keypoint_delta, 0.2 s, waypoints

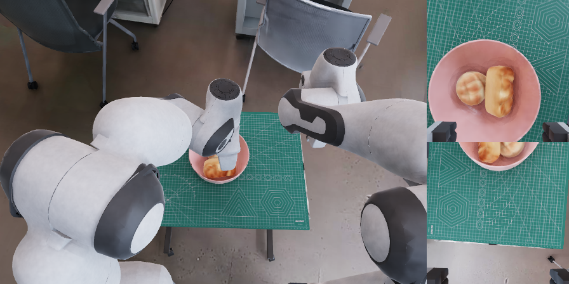R 272 849 503, 0 100 0, -5 0 100, 77. L 26 905 462, -1 100 1, 15 1 -99, 68. Camera 1120, 0 89 46, 100 0 0

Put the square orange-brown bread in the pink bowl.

R500500500500500495500500504 L499503500501500494500501503
